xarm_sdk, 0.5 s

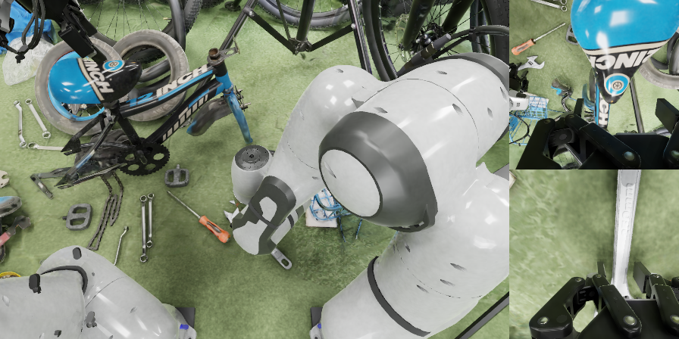R 279 0 21, 1 0 -100, -68 73 0, 43. L 499 325 451, 18 -29 -94, 91 41 5, 89. Camera -108 -3 908, 54 0 -84, -1 -100 0
right.set_servo_cartesian([278.8, 0.2, 20.7, -179.7, 0.4, -137.2])
right.set_gripper_position(412)
left.set_servo_cartesian([498.7, 325.1, 451.1, 176.8, 19.5, 113.1])
left.set_gripper_position(850)

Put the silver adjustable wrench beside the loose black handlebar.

right.set_servo_cartesian([276.0, 0.2, 10.4, -180.2, 0.2, -137.4])
right.set_gripper_position(409)
left.set_servo_cartesian([498.6, 325.0, 451.0, 176.8, 19.6, 113.0])
